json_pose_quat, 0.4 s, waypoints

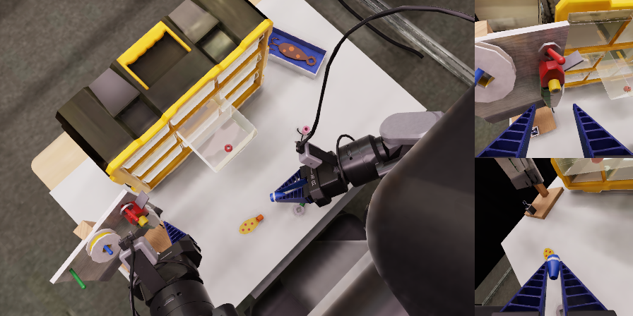R 185 -55 82, 41 80 -44, 62 -59 -51, 19. L 293 179 246, 76 -17 -62, -17 -98 6, 55. Camera 178 82 1016, 14 -14 -98, -71 -71 0
{"right": {"position": [0.185, -0.055, 0.082], "rotation": [0.401, -0.821, -0.209, -0.349], "gripper": 0.019}, "left": {"position": [0.293, 0.179, 0.246], "rotation": [0.065, 0.899, -0.065, 0.429], "gripper": 0.055}}

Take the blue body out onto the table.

{"right": {"position": [0.199, -0.065, 0.025], "rotation": [0.348, -0.823, -0.299, -0.336], "gripper": 0.000}, "left": {"rotation": [0.064, 0.899, -0.066, 0.429]}}
